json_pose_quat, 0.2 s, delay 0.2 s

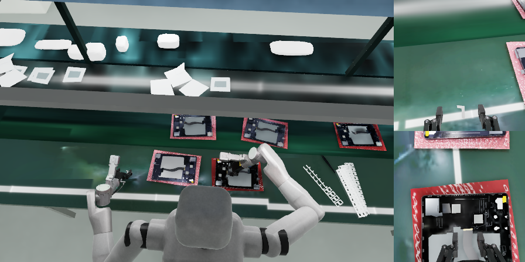R 391 -151 51, 2 43 -91, 100 -5 -1, 31. L 358 442 45, 71 -6 -70, -9 -100 0, 58. Camera -88 35 1317, 50 1 -87, 5 -100 2
{"right": {"position": [0.391, -0.151, 0.051], "rotation": [0.152, -0.707, -0.672, -0.156], "gripper": 0.031}, "left": {"position": [0.358, 0.442, 0.045], "rotation": [0.016, 0.920, -0.040, 0.389], "gripper": 0.058}}

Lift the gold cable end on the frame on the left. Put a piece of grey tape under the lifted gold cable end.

{"right": {"position": [0.393, -0.146, 0.037], "rotation": [0.153, -0.706, -0.673, -0.155]}, "left": {"position": [0.369, 0.439, 0.025], "rotation": [0.023, 0.920, -0.057, 0.387], "gripper": 0.027}}
